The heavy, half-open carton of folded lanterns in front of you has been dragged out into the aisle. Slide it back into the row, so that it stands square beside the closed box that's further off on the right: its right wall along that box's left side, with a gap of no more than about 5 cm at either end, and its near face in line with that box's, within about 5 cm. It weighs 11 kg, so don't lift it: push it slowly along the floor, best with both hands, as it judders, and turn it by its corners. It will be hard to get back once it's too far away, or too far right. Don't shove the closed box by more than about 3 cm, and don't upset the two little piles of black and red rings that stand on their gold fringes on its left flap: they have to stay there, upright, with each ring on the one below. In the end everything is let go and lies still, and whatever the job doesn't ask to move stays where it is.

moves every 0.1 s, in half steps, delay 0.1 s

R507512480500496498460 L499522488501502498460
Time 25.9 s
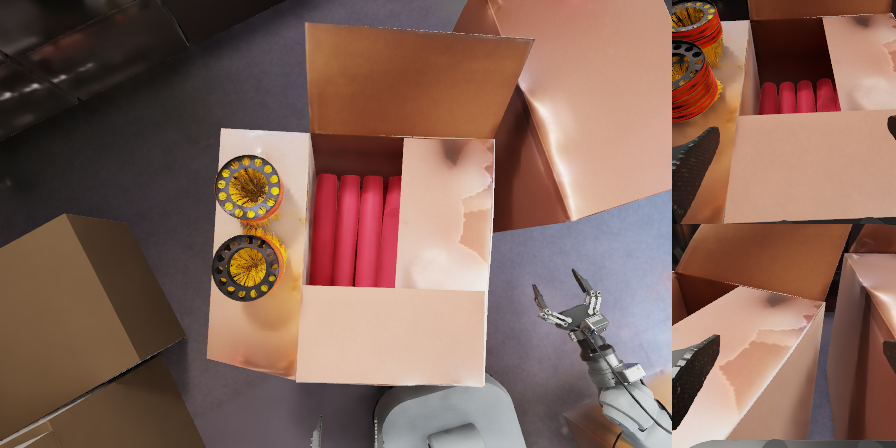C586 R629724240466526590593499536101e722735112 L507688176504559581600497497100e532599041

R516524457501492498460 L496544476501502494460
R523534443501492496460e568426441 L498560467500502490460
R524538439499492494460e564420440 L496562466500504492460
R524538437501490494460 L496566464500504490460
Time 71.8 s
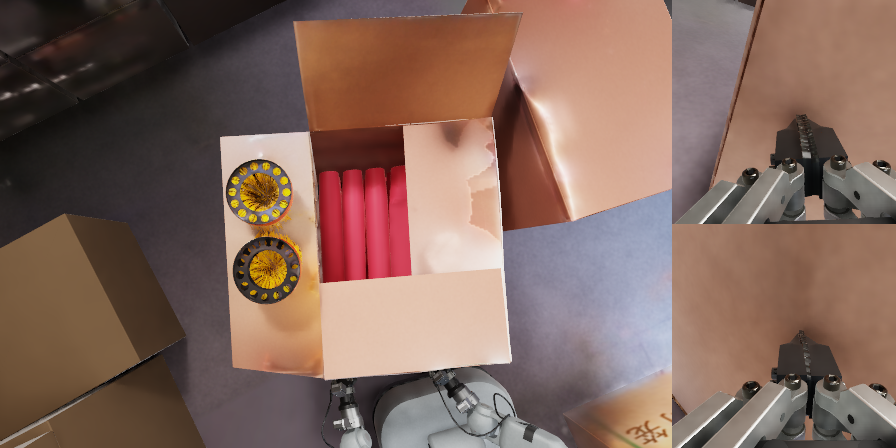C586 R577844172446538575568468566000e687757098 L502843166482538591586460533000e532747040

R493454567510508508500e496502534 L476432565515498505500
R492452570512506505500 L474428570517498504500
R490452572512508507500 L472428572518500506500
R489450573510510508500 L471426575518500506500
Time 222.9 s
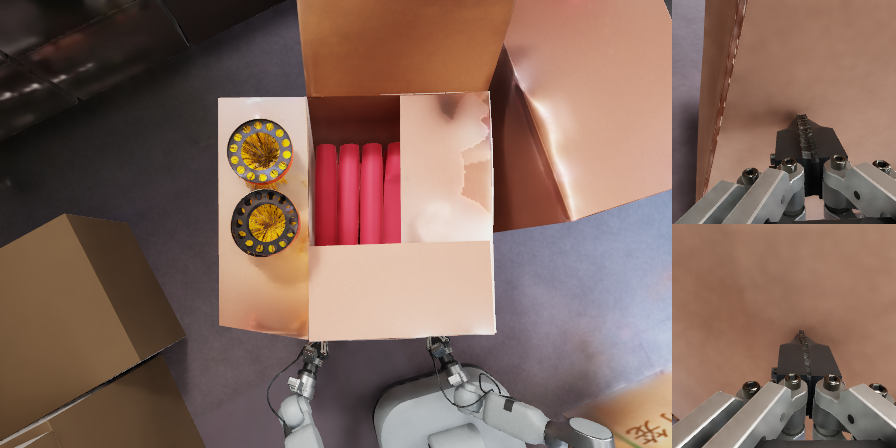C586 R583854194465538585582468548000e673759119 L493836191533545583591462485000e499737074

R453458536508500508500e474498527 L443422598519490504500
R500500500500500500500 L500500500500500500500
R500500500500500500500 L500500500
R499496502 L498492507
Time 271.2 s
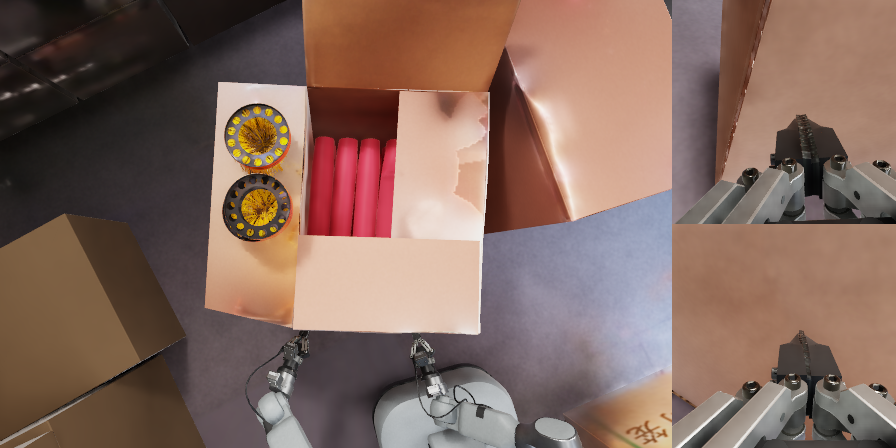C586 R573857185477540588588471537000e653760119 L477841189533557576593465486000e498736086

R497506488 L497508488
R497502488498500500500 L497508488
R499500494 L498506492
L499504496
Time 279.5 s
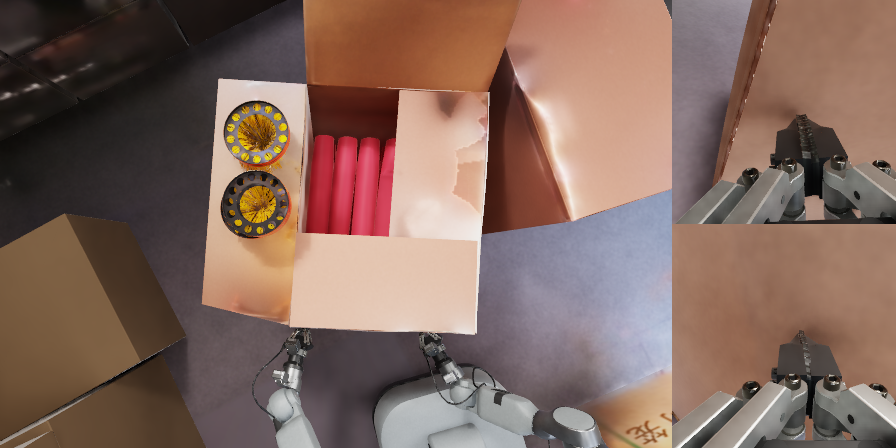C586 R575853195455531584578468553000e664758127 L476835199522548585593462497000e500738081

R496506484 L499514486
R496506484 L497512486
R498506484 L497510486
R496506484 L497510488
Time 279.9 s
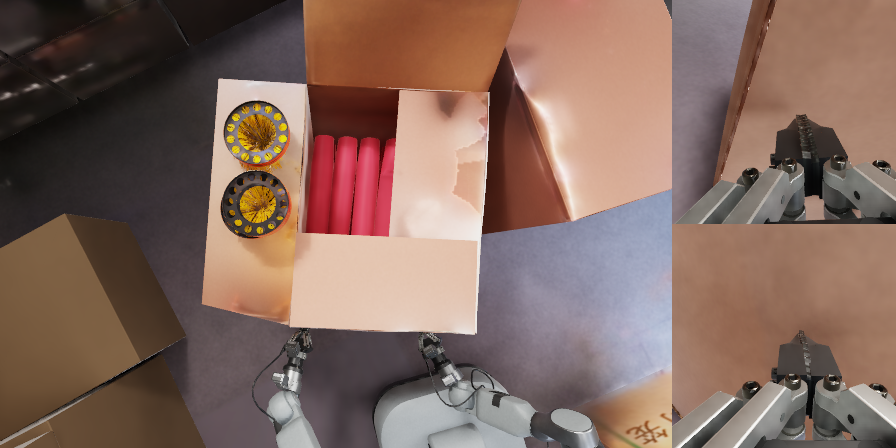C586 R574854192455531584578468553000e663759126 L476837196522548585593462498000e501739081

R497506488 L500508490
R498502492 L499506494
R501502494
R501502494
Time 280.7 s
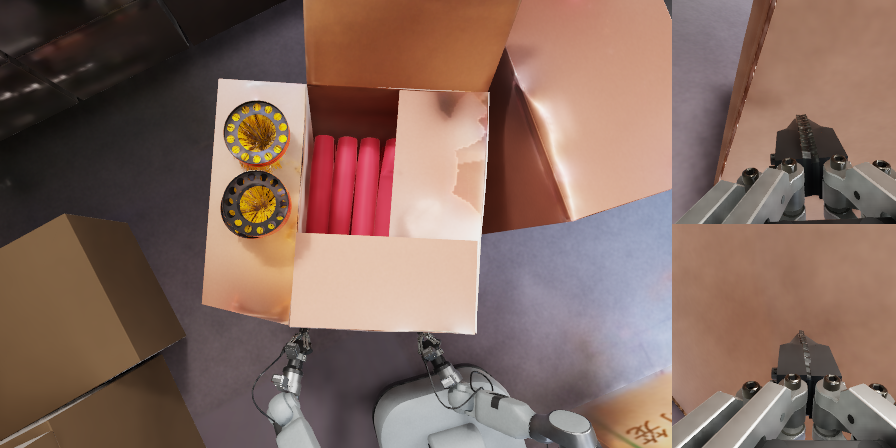C586 R574854191455531584578468554000e663759125 L476838195522548585593462498000e501739081

hold
hold
R518506514 L503492514
R533510527 L508484527
R528504532 L505478530
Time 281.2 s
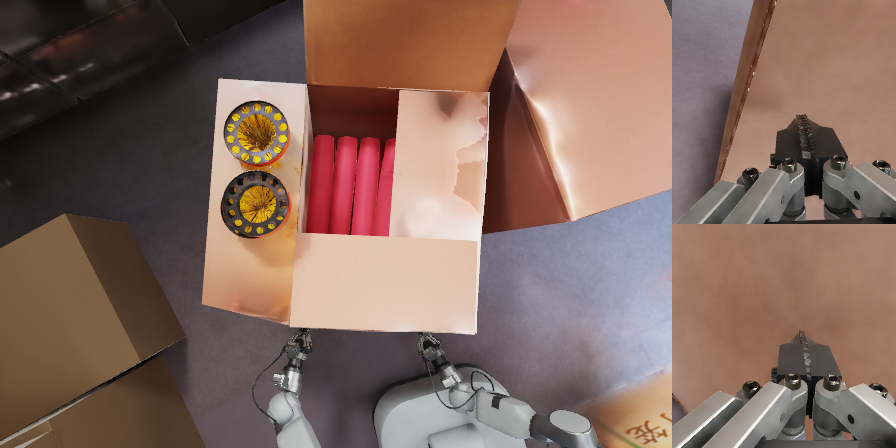C586 R577856192454531583578468554000e663759125 L477837197521548585592462498000e501739081

R505490528501506498500 L499480521
R486484520 L493484514
R481482517 L495484514
R488482519501500504500 L490464529508500500500
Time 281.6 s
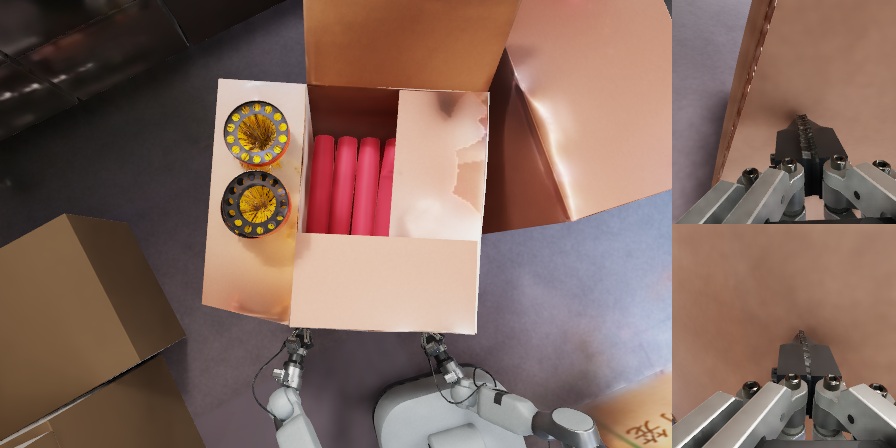C586 R577854196457531585579467552000e664758126 L477834200522549585592462498000e500738082

R490482519503500505500 L487442548515500501500
R491482521 L485442551515498501500
R486476528505502505500 L481422566521496501500
R479468534505502505500e490500502 L477398584525496502500
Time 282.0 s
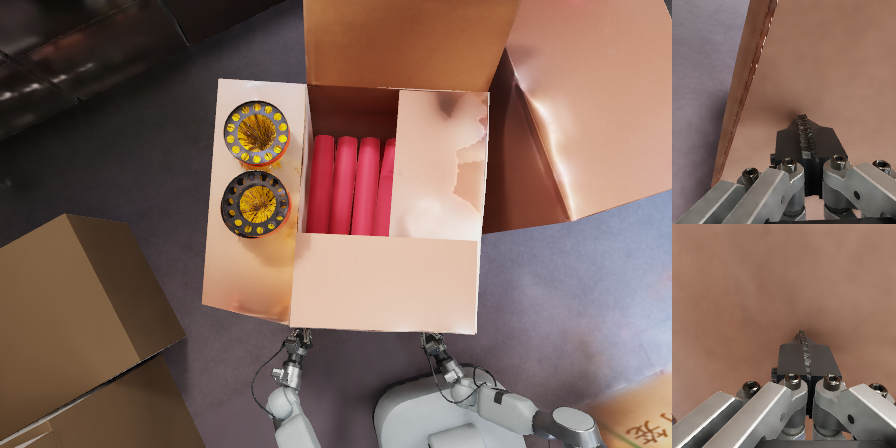C586 R577854196456531584579468553000e664758127 L477834200523548585592462497000e500738082

R479468534505502505500e492500502 L477398584525496502500
R477470534504504507500 L475402586525496500500
R500500500500500500500 L500500500500500500500
R500500500
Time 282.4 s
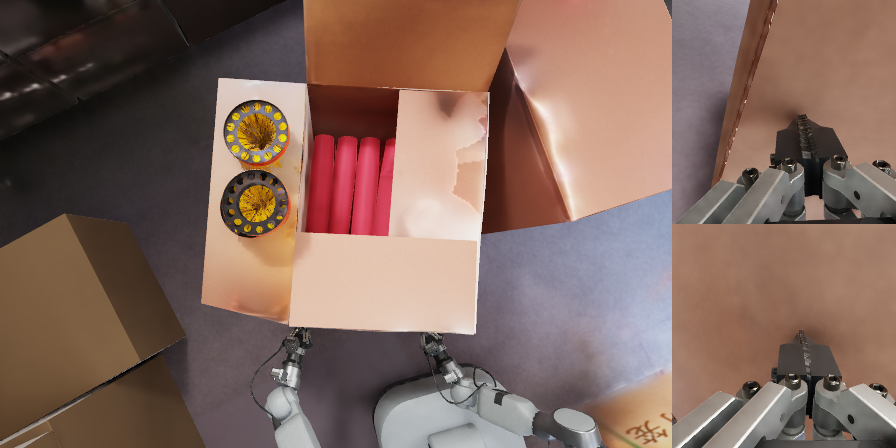C586 R577855194456531584578467553000e665759126 L476834201523548585592462496000e500738082

R496494507 L505488503
R497496503 L505488503
R499498502 L505490503e500500498
R499498502 L500494502
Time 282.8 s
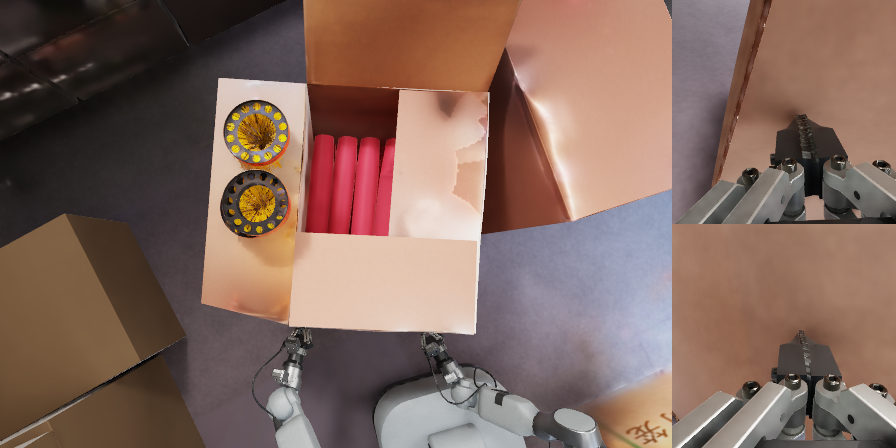C586 R577854195456531584578467553000e665759126 L477833201522548585593462497000e499737081

R499498504 L500494502
R499498504 L501494504
R497500495 L499502496
R495504489 L498506490
R494506483 L496512484
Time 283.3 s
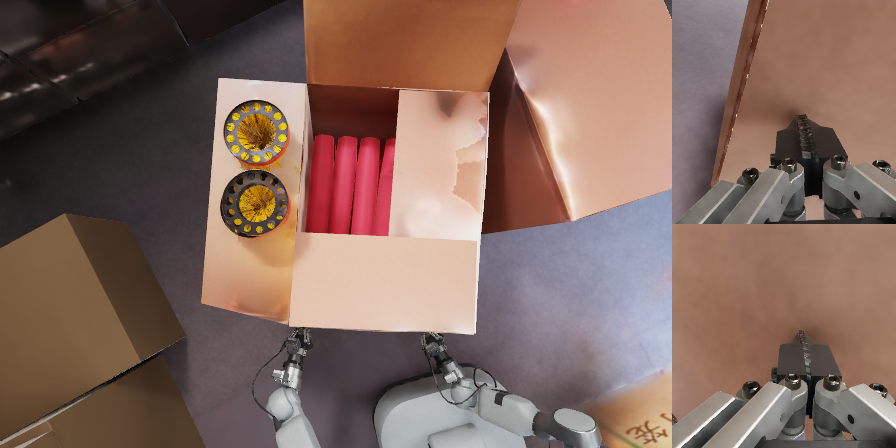C586 R577854195456531584578467553000e665759126 L477833200523547585593462496000e499738081

R496506484 L494514485
R497506486 L496516484
R496506484 L496514484
R496506484 L496512484
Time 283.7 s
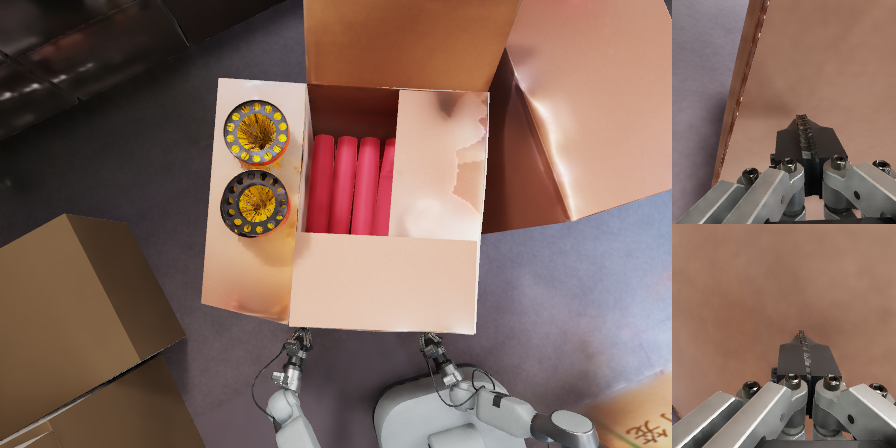C586 R576855193456531584578467553000e664759124 L477834198522547586593463496000e500738081

R497506486 L497512486
R498502492 L498510490
R499502496 L499506494
R499502496 L497504497
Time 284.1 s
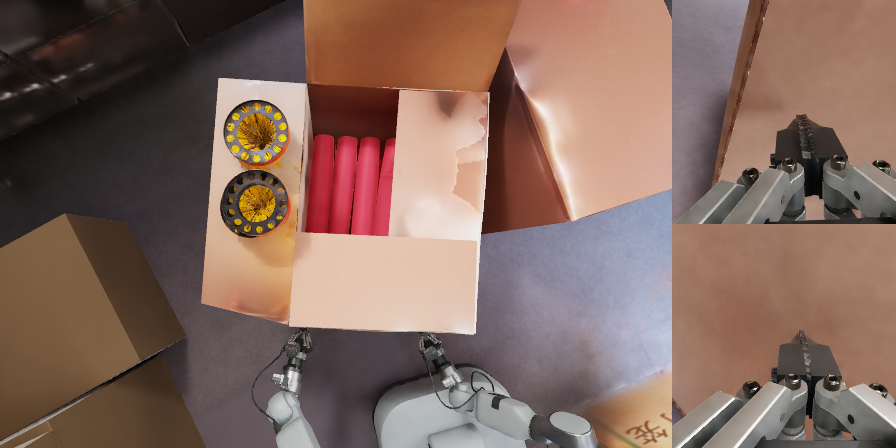C586 R576855191456531584578467553000e663759123 L476836197522547585593463496000e500738081

L497504497
R499500496 L499504496
hold
hold
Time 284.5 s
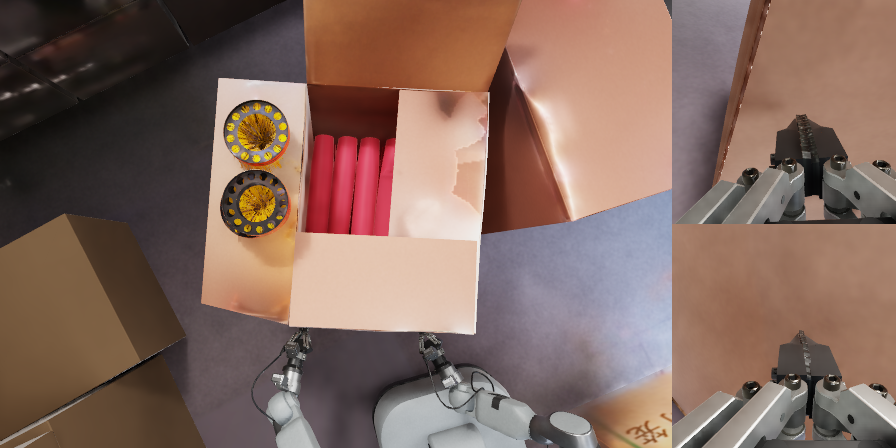C586 R575855191456531584578467553000e663759123 L476836196522547585593462497000e500738081

hold
hold
R519494512 L500486510
R539486526 L501470520
R528484530500506500500 L497466523500508500500
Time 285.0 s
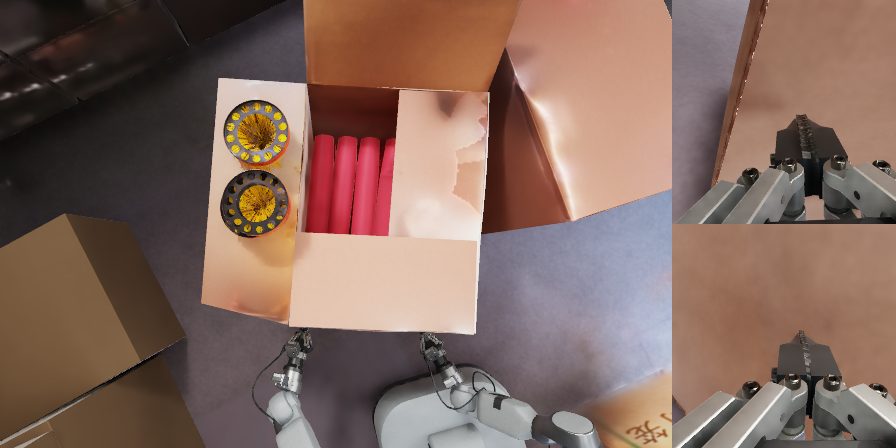C586 R579855192456531584578467553000e665759124 L476834198522547585593462497000e500738081

R500480525500512502500 L498476517500514500500
R479478515499508504500 L489484515500508500500
R484482518 L491486514
R491484523502500501500 L492470529506500501500
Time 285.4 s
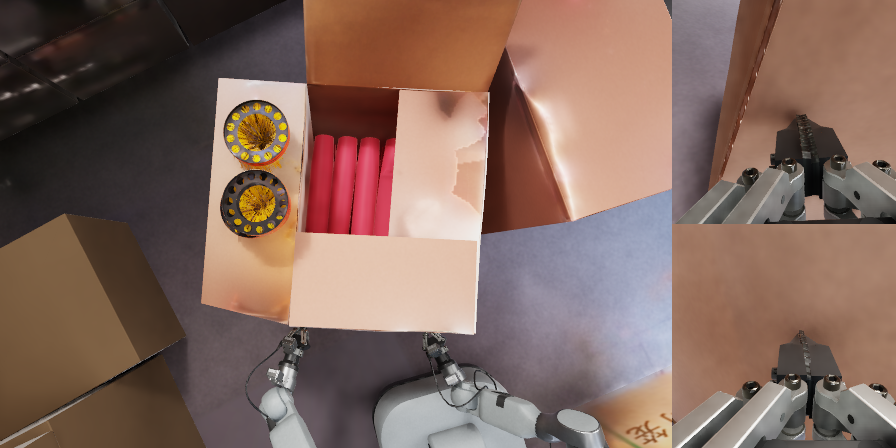C586 R578851196460531586581468550000e667758125 L476830201528547584592461492000e498736084

R493484520503502503500 L488450546513498501500
R488478528505502505500 L484430561517496502500
R484472535505502505500 L481410576523496501500
R483474533505502505500 L475402586525496500500
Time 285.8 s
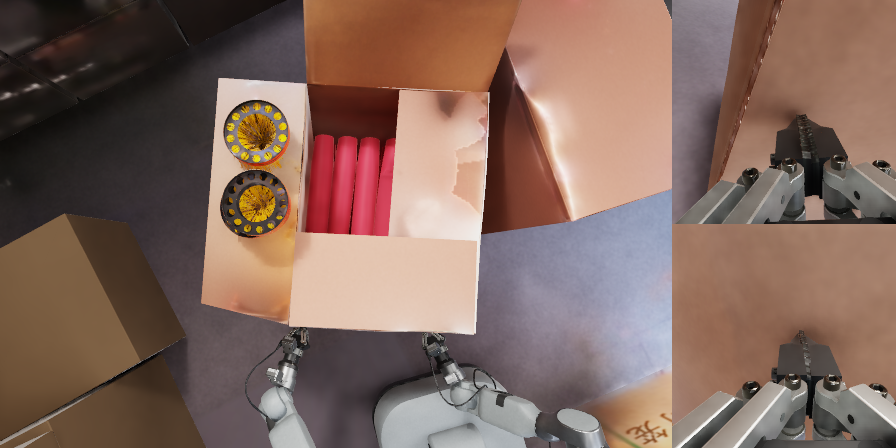C586 R578851196460531586581468549000e667758126 L476830201528548583592461491000e498736084

R480474529505502505500 L471394595527496502500
R481476531505502505500 L473394595527496502500
R500500500500500500500 L500500500500500500500
L500500500500500500500
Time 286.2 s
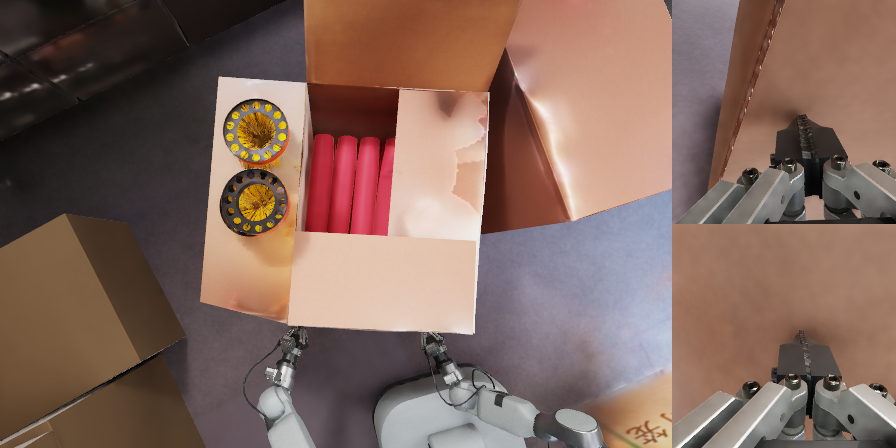C586 R577851196460530586581468549000e666759126 L475829201528547583592461491000e498736085

R499498502 L498488511
R501498504 L498490509
R501498504 L498490509
R499502496 L498496500
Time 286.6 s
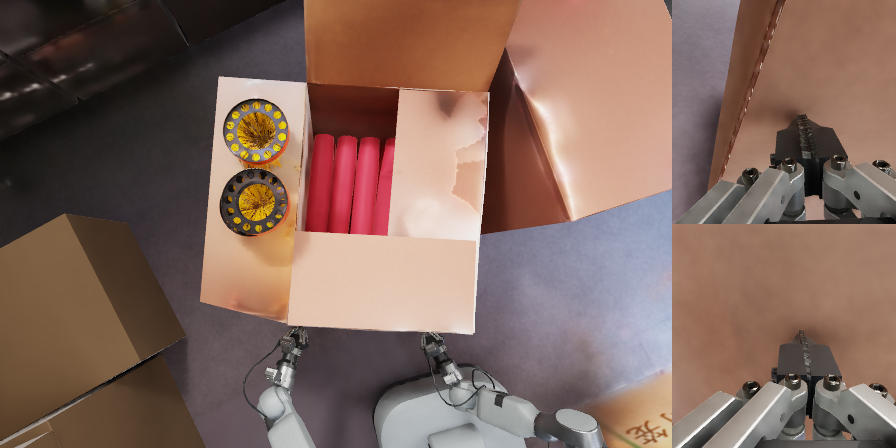C586 R577851196459530586581468549000e666759125 L475829201528547584592461491000e498736085

R498504490 L497502495
R497506486 L496506491
R495504487 L495512489
R495504489 L497512486
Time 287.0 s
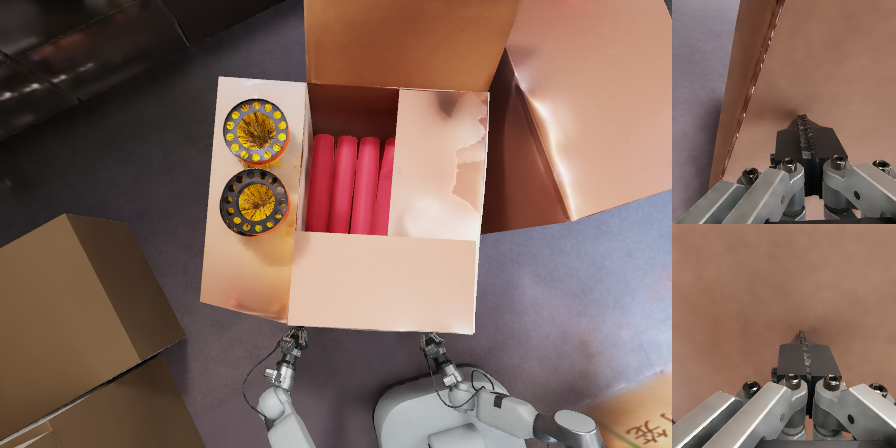C586 R577852194460530586581468549000e665759125 L475830200528546584592461490000e498736086

R495504489 L497512486
R497504486 L499512486
R497504488 L497512486
R497502495 L500508490
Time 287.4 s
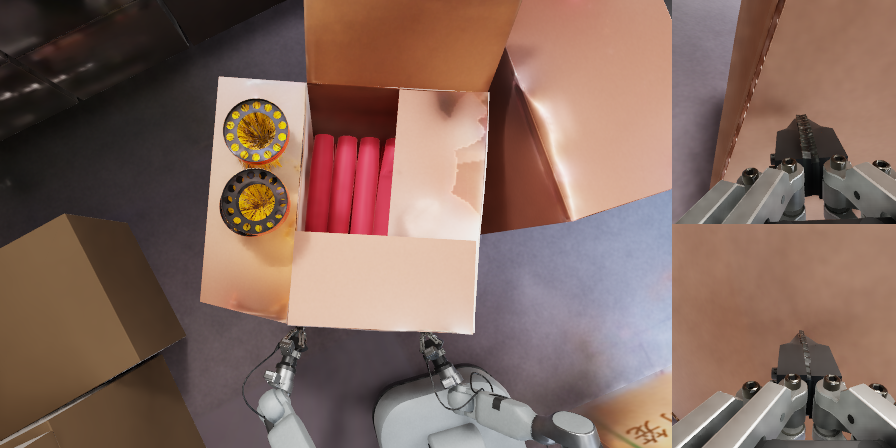C586 R576852192460530586581468549000e664759124 L474831199528546584592461490000e499737086

L499506494
L499504496
L499504496
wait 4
R513504509 L506502507
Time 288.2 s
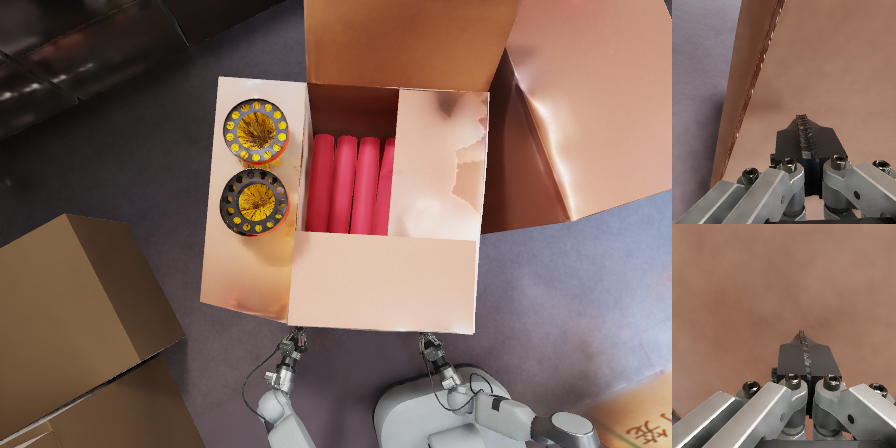C586 R576852192459530586581468549000e664759123 L474832198528546584592461491000e499737086

R527508518 L511504512
R522502522 L508496517498494500500
R508492523500504498500 L502488516497488503500
R490484519 L503480514499494502500
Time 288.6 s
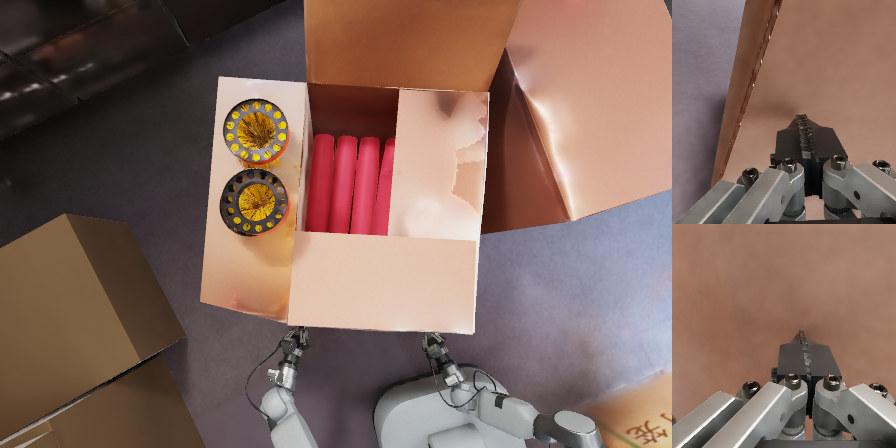C586 R579853195460531586581467549000e666759125 L474832201523548585593463496000e499737084

R490482519 L505480513
R494486518 L494466528506500499500
R494486518503502503500 L490444545515498501500
R490478527505502505500 L486424561521496501500
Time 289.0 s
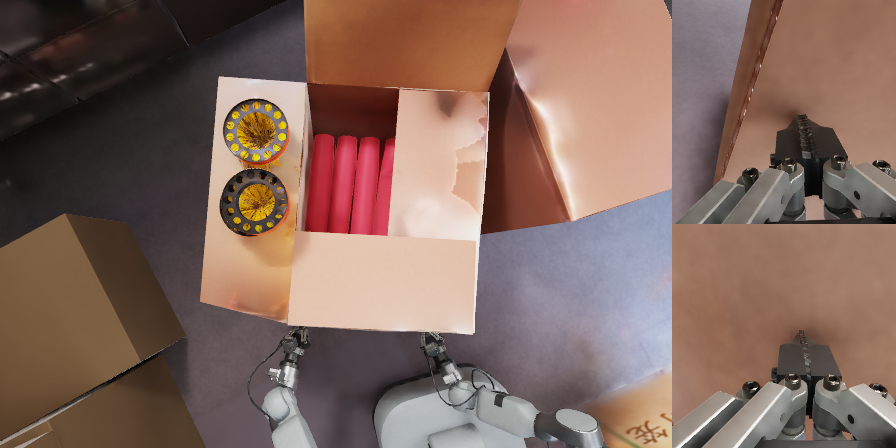C586 R577851196460531586581468549000e666759126 L475831201523549584593462496000e498736081

R488472534505502505500 L483406574525496500500
R485474530505502503500 L479396585525496500500
R482476529505502503500 L473388595527498500500
R482476529505502505500 L475388592527498500500
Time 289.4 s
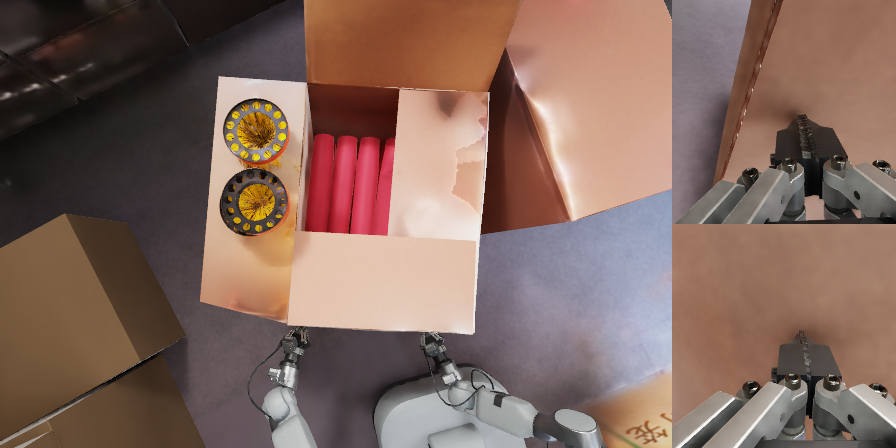C586 R577851196461530587582468548000e665759125 L474830202523548585593463497000e498736081

R500500500500500500500 L500500500500500500500
R500500500500500500500 L500500500500500500500
R499496504 L500488510
R501498504 L500490508
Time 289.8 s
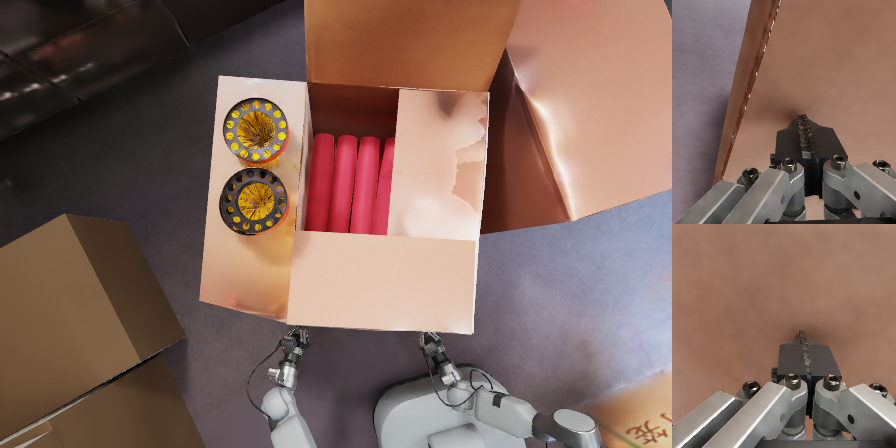C586 R576850196460530587582469548000e665759125 L475830202524548584592462496000e498736082

L500490508
L500490508
R499502496 L498496500
R497504488 L497502495
R496506484 L496508491
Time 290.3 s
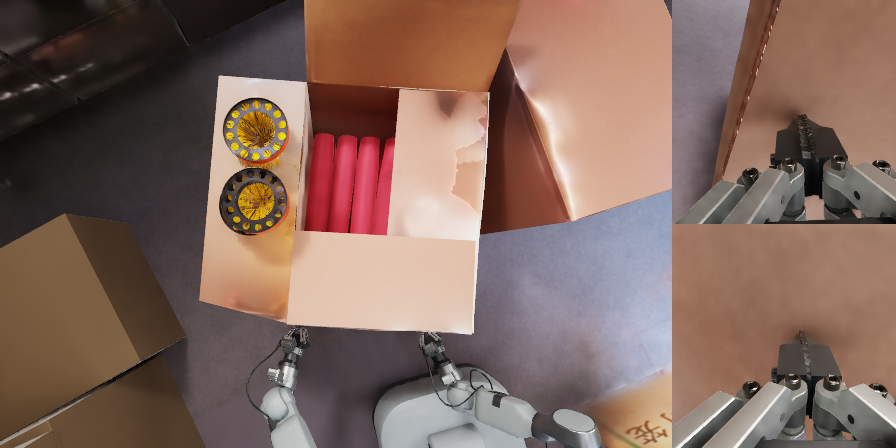C586 R576850196461529587582468548000e664759125 L475829202524547585592462495000e498736082

R498508484 L495512487
R499506486 L497512486
R499506486 L497512486
R499506486 L499514486
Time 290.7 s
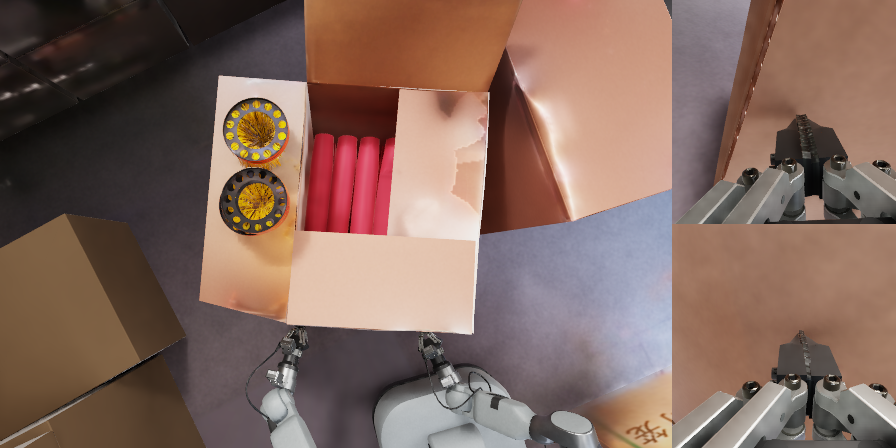C586 R575851194461529587582469548000e663759124 L474831200524547585592462495000e498737082

R499506488 L497514486
R500504492 L498510490
R499502494 L499506494
R499502496 L499504496
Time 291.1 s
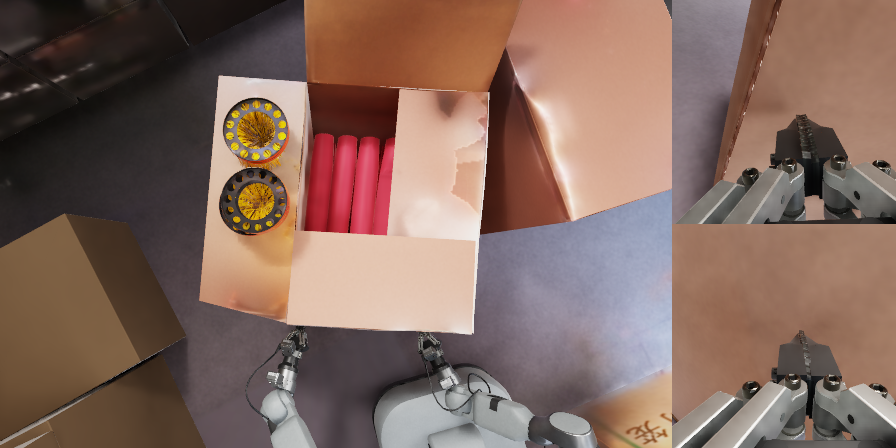C586 R575852192461529587582469548000e662759123 L474832199524547585592462495000e499737083

R499502496 L499504496
R501502496 L499502496
R501502496
hold
L499502496
L497502497
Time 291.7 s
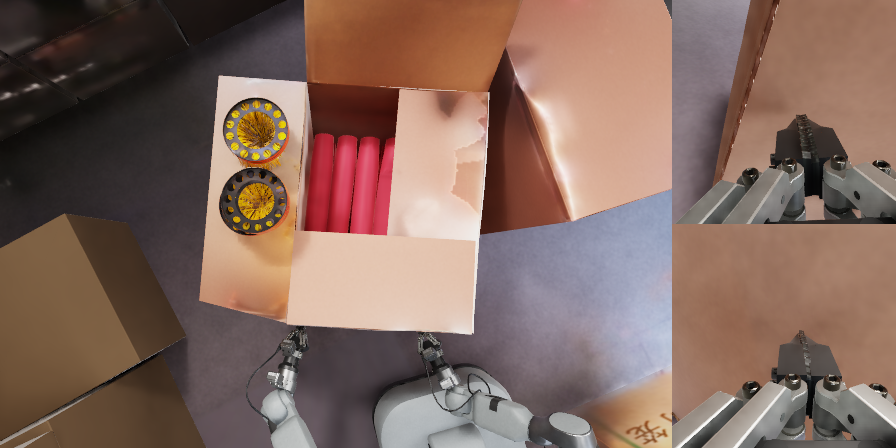C586 R575852192461530587582469548000e662759123 L474832199524547585592462495000e499737083

hold
hold
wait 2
R515504511 L504498507
R529510520 L508498515
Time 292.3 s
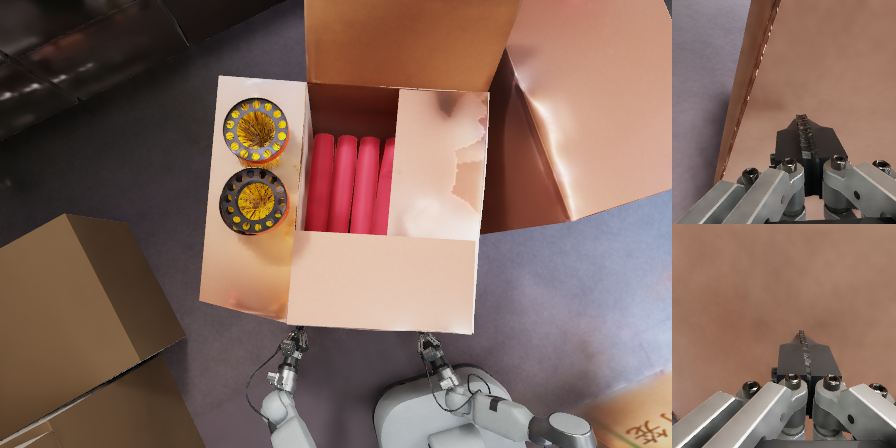C586 R575852192460530587582469548000e663759123 L474833198524547585592462495000e499737082

R522504524499500496500 L507492519
R504492524 L507488519
R487480522 L504484518
R486482520 L500484516
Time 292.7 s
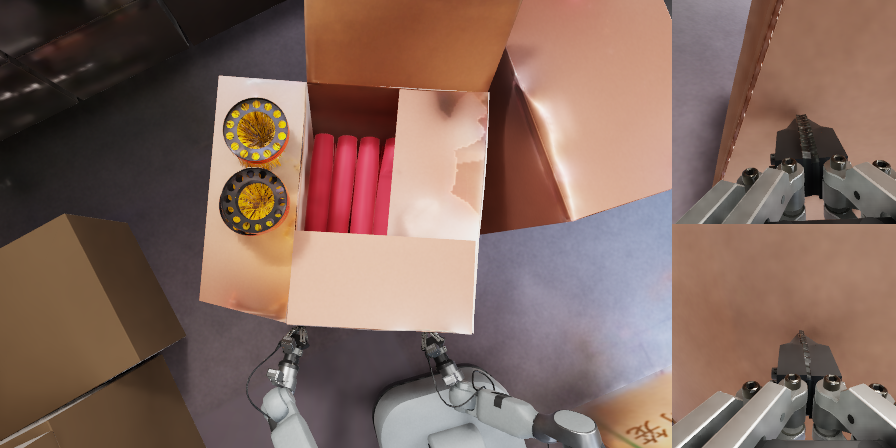C586 R577852195460531586581468549000e665759125 L474830202524547585592462495000e499737083

R493486520 L497468530506498501500
R493486520502502501500 L493448547513498501500
R488478528505502505500 L488428561519496502500
R484472535505502505500 L485408576523496501500
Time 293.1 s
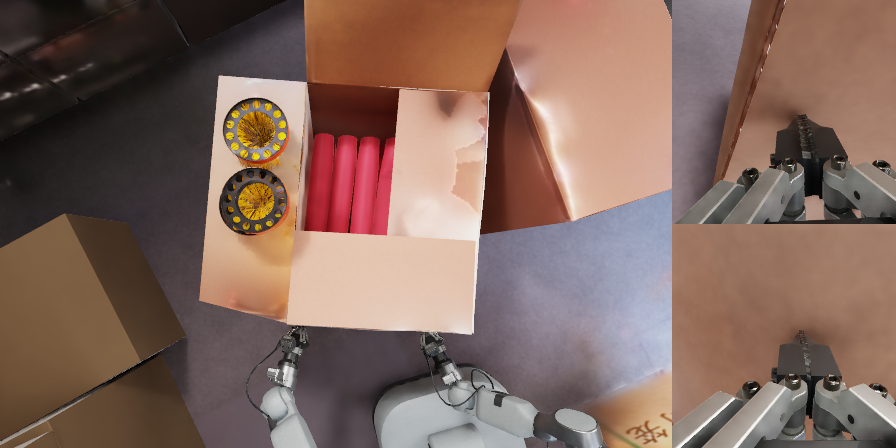C586 R577851196460531587581468549000e665759126 L474830202524548584592462496000e498736083

R481474533505502503500 L482398587525496500500
R480476529503502503500 L478390596527498500500
R481476531503502505500 L477390594527498502500
R500500500500500500500 L500500500500500500500
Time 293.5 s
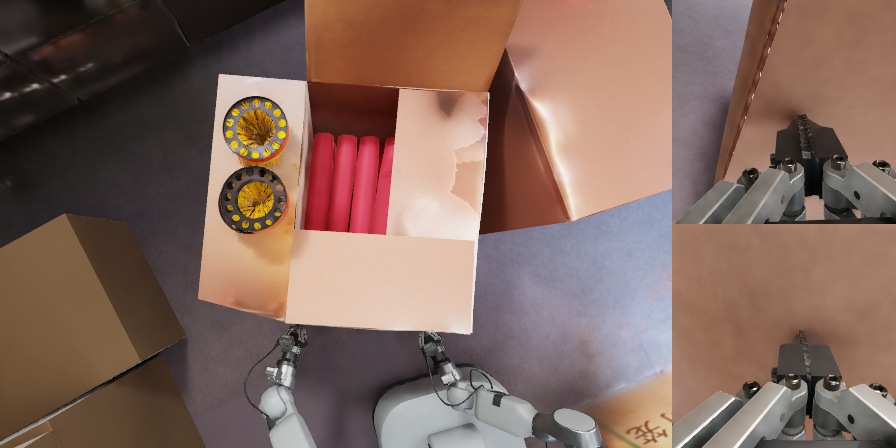C586 R576851196460531586581468549000e665759126 L473830203523548584593462496000e498736084

L500500500500500500500
L498488511
L500490508
L500490508
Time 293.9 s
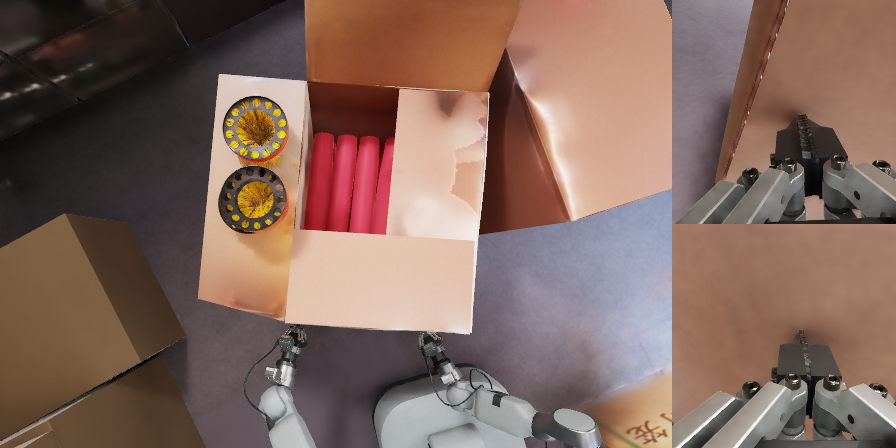C586 R575851196460531586581468549000e664759126 L473829203523548584592462496000e498736084

R499502496 L499496502
R497504488 L497502497
R494506485 L496506493
R492506485 L500510490
R495504487 L502510489
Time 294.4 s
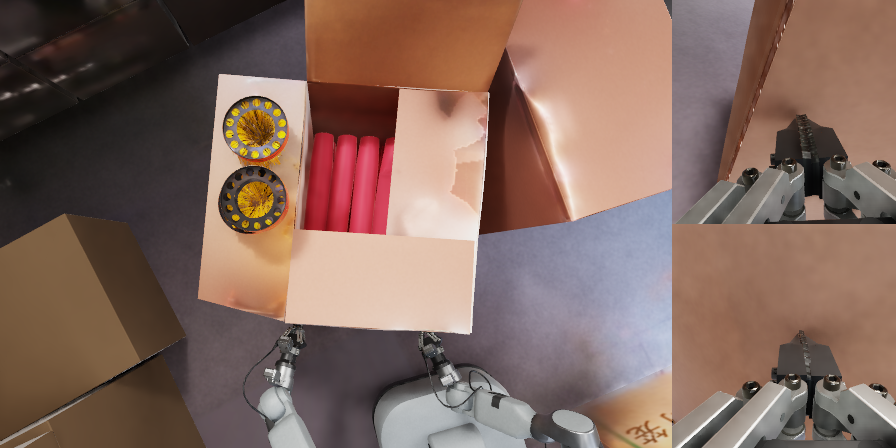C586 R575851195461531587581468548000e664759125 L472830202523547585593463495000e498736084

R495504487 L502512489
R494504485 L501514487
R493504487 L502510489
R496504491 L501506496
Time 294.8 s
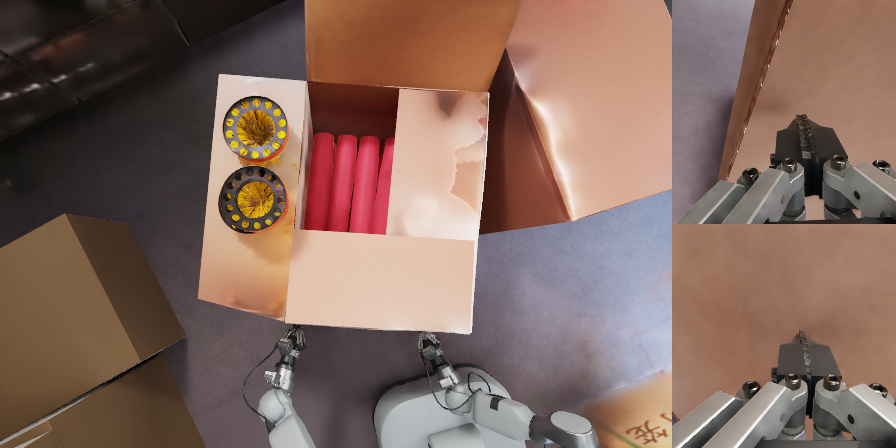C586 R575852193461531587581468548000e663759124 L471832199523547585593463495000e499737084

R497502495 L504504499
R497500497
R497500497 L505500503
L502500501
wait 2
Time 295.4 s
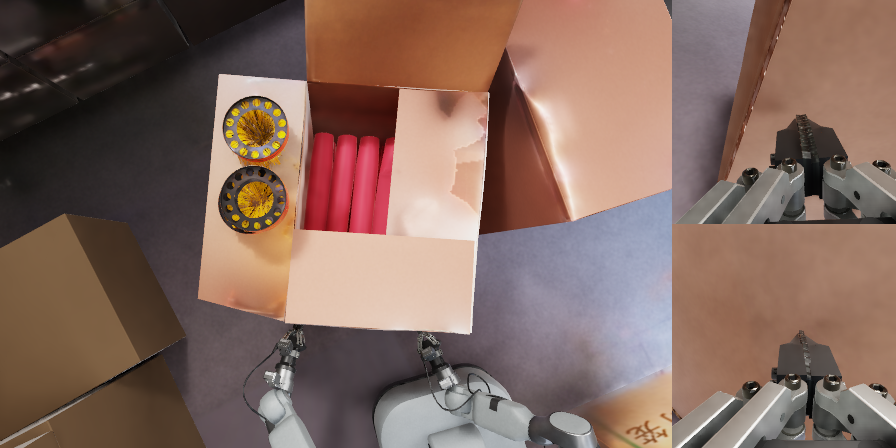C586 R574852192460531587581468549000e663759123 L471832199523547585593463495000e499737084

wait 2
R511504510 L508502506
R523510519 L516504515
R521504526 L515496519
R509492529 L506488517
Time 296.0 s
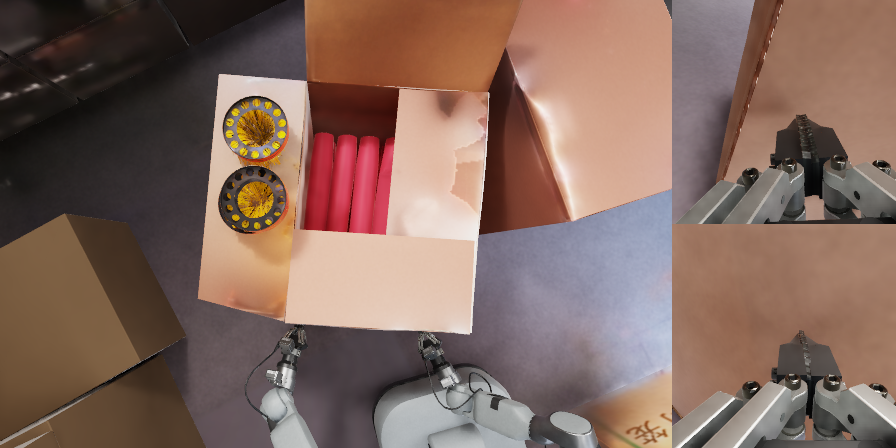C586 R577853194460531586581468549000e663759124 L473832201523547585593462496000e499737085

R493484524 L498484517
R491484521 L494482516
R494486520500504502500 L492464529504500501500
R494486520503504503500 L488444546513500501500
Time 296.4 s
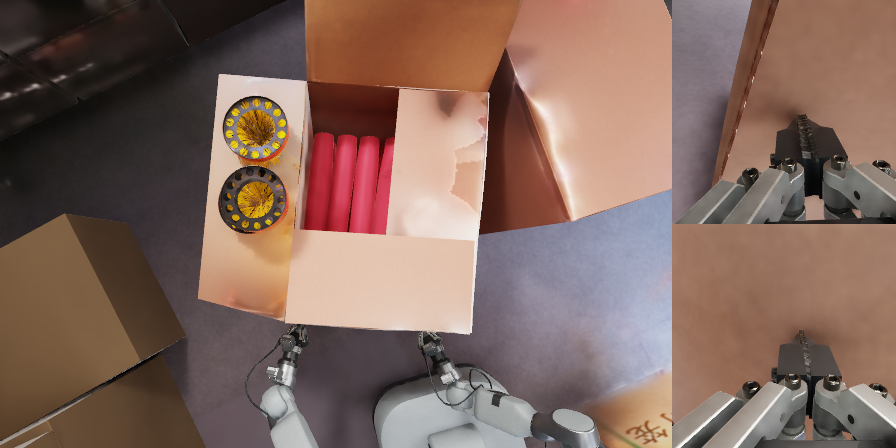C586 R575851196460531586581468549000e664759125 L474831203524549584592462496000e499737085

R492478527505504503500 L486424561518498500500
R488472534505502505500 L481406576525496500500
R485474532505502505500 L480398587527496500500
R483476531503502505500 L476388596527498502500
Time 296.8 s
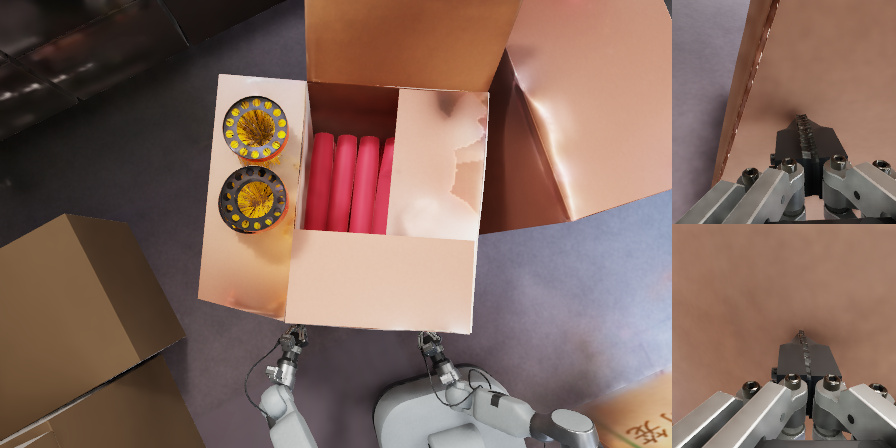C586 R575851196461531587582468548000e663759125 L473831203524548584592462495000e499737085

R485476530 L477390594527498502500
R492478529 L484394588527498500500
R500500500500500500500 L500500500500500500500
L500500500500500500500
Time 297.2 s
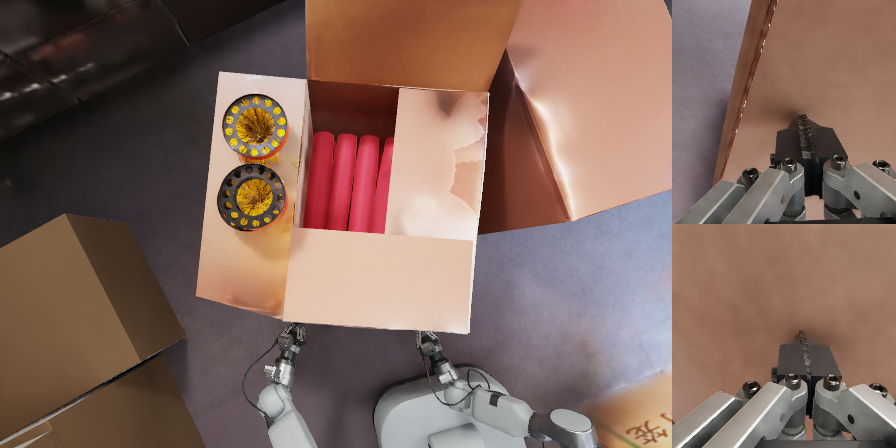C586 R573851197460531587582469549000e662759125 L472829204524547585592462494000e499736087

L498488511
L500490510
L500490510
L500490510
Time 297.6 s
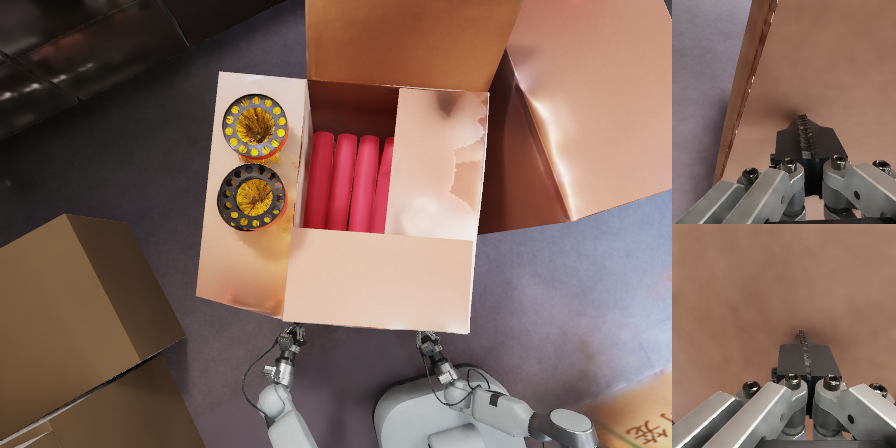C586 R573851197460531587582469549000e662759125 L472829204524547585592462494000e499736087

R499502494 L499496502
R497504488 L497500497
R496506484 L496504491
R499506486 L495510489
R497506486 L495514487
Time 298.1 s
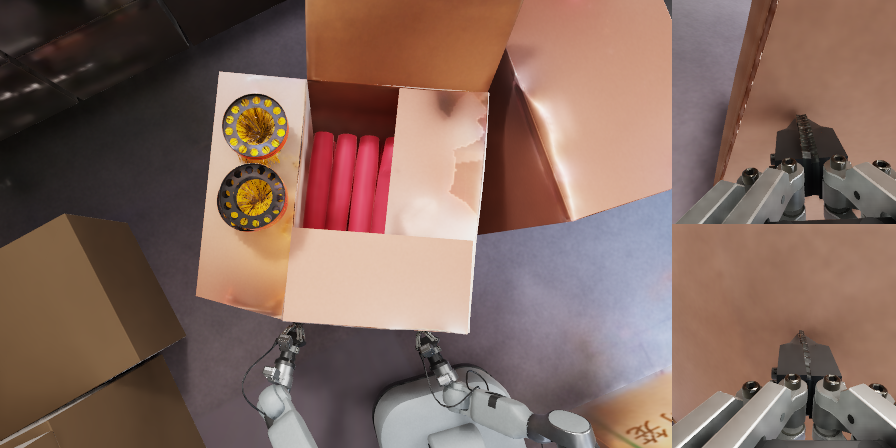C586 R573851195461530587582469548000e661759124 L472830203524546585593463494000e499737087

R497506486 L497512486
R496508484 L496512484
R499508488 L499512486
R500504492 L498510490
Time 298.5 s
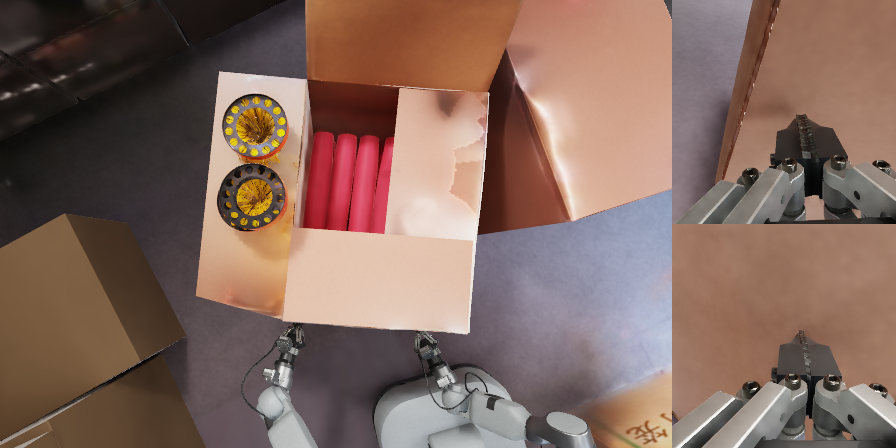C586 R572852193461530587582469548000e660759123 L471831201524546586593463494000e500737088

R501502496 L501506494
R501502496 L499504496
R501502496 L499504496
R501504496 L499504496
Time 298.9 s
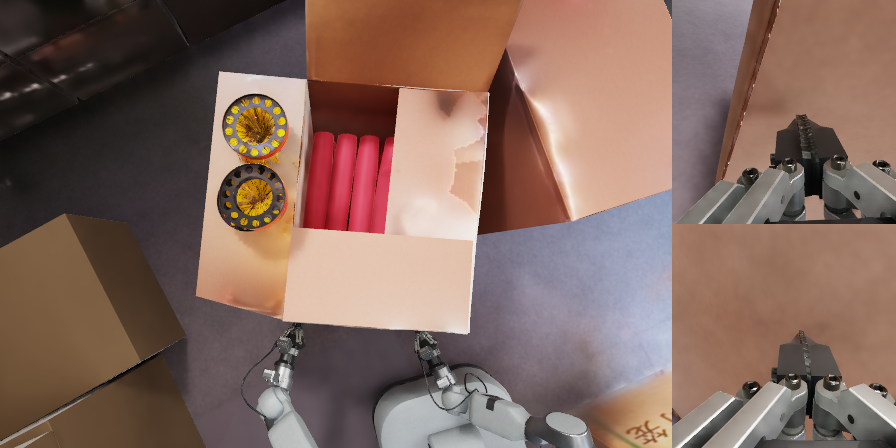C586 R572852193461530587582469548000e660759123 L471831201524546585593463494000e500737088

hold
hold
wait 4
R519504510 L505492505
R538508520 L509484512
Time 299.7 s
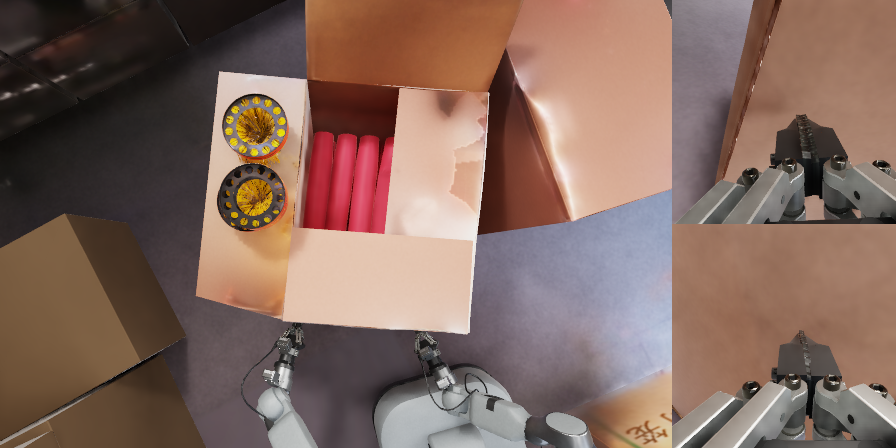C586 R572852192460530587582469549000e660759123 L471832201524546585593463494000e500737088

R530502524500502498500 L506478515
R504488524501504496500 L497478515498500499500
R482478521 L495482514
R484480520 L494480516
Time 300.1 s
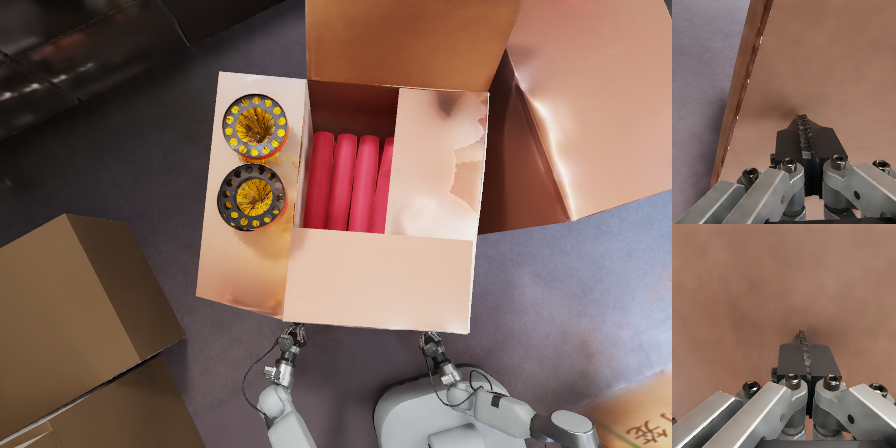C586 R577853196462531587581467548000e663759124 L472829203525547584592462494000e498736086

R490482519501502504500 L493464530506500501500
R493482520503502505500 L490444545515498501500
R488476528505502505500 L486424561519498502500
R484470535505502505500 L483406576523496501500
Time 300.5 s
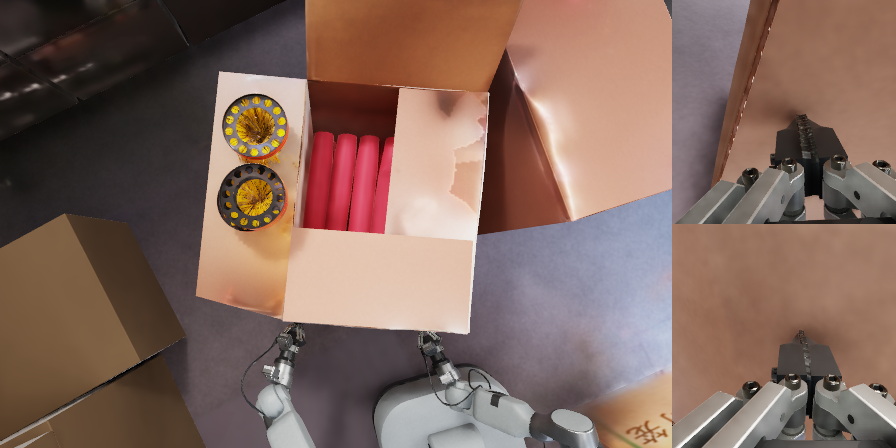C586 R575851196462531587582468548000e663759125 L472828204525548584592462494000e498736086

R481470533505502505500 L481396585525498500500
R479472534505504505500 L477388594527498500500
R479472534505504505500 L477388594529496499500
R500500500500500500500 L500500500500500500500
